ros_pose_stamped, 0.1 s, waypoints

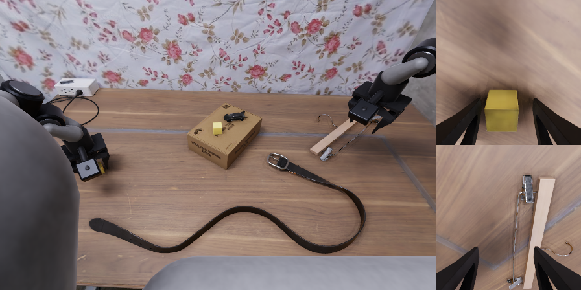R 495 -324 151, 6 -7 -100, 77 64 0, 54. L 446 398 16, 0 0 -100, -55 84 0, 50. Base. Camera 66 61 503, 70 -1 -71, 0 -100 2
right_pose: {position: {x: 0.4949, y: -0.3241, z: 0.1505}, orientation: {x: 0.425, y: 0.904, z: -0.017, w: 0.040}}
right_gripper: {position: 0.0539}
left_pose: {position: {x: 0.4456, y: 0.3982, z: 0.0158}, orientation: {x: 0.285, y: -0.959, z: -0.002, w: 0.002}}
left_gripper: {position: 0.0501}
base: {forward: 0.0000, left: 0.0000, turn_left: 0.000}

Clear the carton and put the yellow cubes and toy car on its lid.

right_pose: {position: {x: 0.4940, y: -0.3235, z: 0.1507}, orientation: {x: 0.427, y: 0.903, z: -0.017, w: 0.045}}
right_gripper: {position: 0.0536}
left_pose: {position: {x: 0.4454, y: 0.3981, z: 0.0158}, orientation: {x: 0.284, y: -0.959, z: -0.001, w: 0.002}}
left_gripper: {position: 0.0118}
